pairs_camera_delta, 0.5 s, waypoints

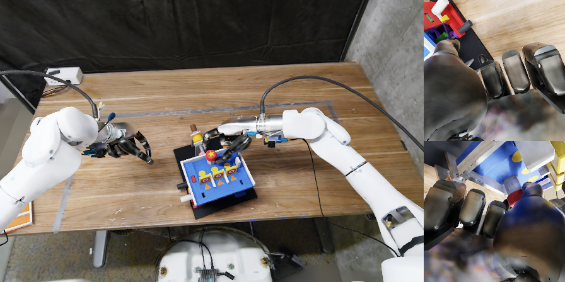R 3 43 797, -54 78 31, 66 62 -42, 33, tips -19 -144 239, -18 -187 240, 3 -143 142, 23 -147 143, 40 -148 124. L -185 52 790, 47 75 47, -33 -34 88, 40, tips -46 142 233, -45 191 233, -19 151 138, 1 153 133, 18 163 120. Camera 875, 0 -55 -83

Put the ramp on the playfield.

R: position x=+1 y=+0 z=+0 rotation rx=-0.1 ry=-0.2 rz=+0.2 grip=+23 thumb thumb_x=-3 thumb_y=+8 thumb_z=+1 index index_x=-3 index_y=-10 index_z=+1 middle middle_x=+0 middle_y=+0 middle_z=+0 ring ring_x=+0 ring_y=+0 ring_z=+0 | L: position x=+0 y=+0 z=+0 grip=+2 thumb thumb_x=+0 thumb_y=+0 thumb_z=+0 index index_x=+0 index_y=-1 index_z=+0 middle middle_x=+0 middle_y=+0 middle_z=+0
